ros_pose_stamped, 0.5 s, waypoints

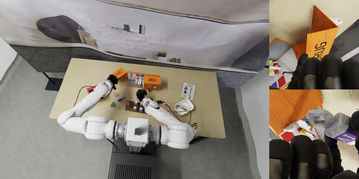R 435 -14 71, 31 -11 -94, -85 -48 -22, 30, tips -41 -141 187, -24 -178 186, -25 -129 97, -21 -133 86, 2 -125 79. L 476 248 165, 7 -1 -100, 100 -5 7, 67, tips -62 106 201, -36 189 202, -20 121 109, -9 124 99, 0 122 84. Camera -181 10 1372, 46 3 -89, 10 -100 1
right_pose: {position: {x: 0.4354, y: -0.0138, z: 0.0710}, orientation: {x: -0.846, y: 0.507, z: -0.163, w: 0.031}}
right_gripper: {position: 0.0298}
right_thumb: {thumb_x: -0.0408, thumb_y: -0.1414, thumb_z: 0.1868}
right_index: {index_x: -0.0238, index_y: -0.1781, index_z: 0.1862}
right_middle: {middle_x: -0.0254, middle_y: -0.1289, middle_z: 0.0974}
right_ring: {ring_x: -0.0209, ring_y: -0.1335, ring_z: 0.0864}
right_little: {little_x: 0.0020, little_y: -0.1246, little_z: 0.0792}
left_pose: {position: {x: 0.4764, y: 0.2479, z: 0.1646}, orientation: {x: 0.725, y: 0.688, z: 0.021, w: 0.027}}
left_gripper: {position: 0.0673}
left_thumb: {thumb_x: -0.0619, thumb_y: 0.1061, thumb_z: 0.2007}
left_index: {index_x: -0.0359, index_y: 0.1886, index_z: 0.2024}
left_middle: {middle_x: -0.0204, middle_y: 0.1212, middle_z: 0.1095}
left_ring: {ring_x: -0.0087, ring_y: 0.1236, ring_z: 0.0990}
left_little: {little_x: -0.0005, little_y: 0.1215, little_z: 0.0843}

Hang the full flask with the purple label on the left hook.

right_pose: {position: {x: 0.4702, y: 0.0428, z: 0.0867}, orientation: {x: -0.865, y: 0.324, z: -0.382, w: -0.027}}
right_gripper: {position: 0.0000}
right_thumb: {thumb_x: -0.0410, thumb_y: -0.1416, thumb_z: 0.1867}
right_index: {index_x: -0.0238, index_y: -0.1782, index_z: 0.1862}
right_little: {little_x: 0.0021, little_y: -0.1246, little_z: 0.0793}
left_pose: {position: {x: 0.4762, y: 0.2479, z: 0.1643}, orientation: {x: 0.725, y: 0.688, z: 0.021, w: 0.027}}
left_gripper: {position: 0.0683}
left_thumb: {thumb_x: -0.0614, thumb_y: 0.1062, thumb_z: 0.2009}
left_index: {index_x: -0.0357, index_y: 0.1883, index_z: 0.2023}
